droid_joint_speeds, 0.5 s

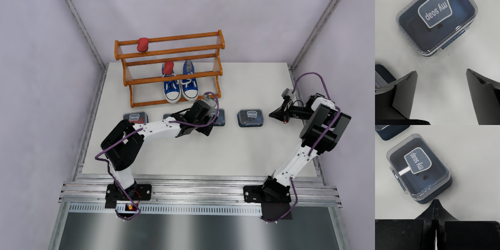R joints -31 117 80 -58 -64 -88, 373 -368 67, 43 80 -43, 84 -52 -14, 0. L joints -50 102 65 -8 -8 -11, 309 -33 77, 56 -45 -70, -59 -81 6, 74. Camera -163 29 960, 47 2 -88, 2 -100 -1

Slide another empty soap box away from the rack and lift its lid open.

[0.00, -0.02, -0.02, 0.04, 0.00, 0.03, 1.00, -0.03, 0.40, 0.40, 0.13, 0.35, 0.33, 0.00]
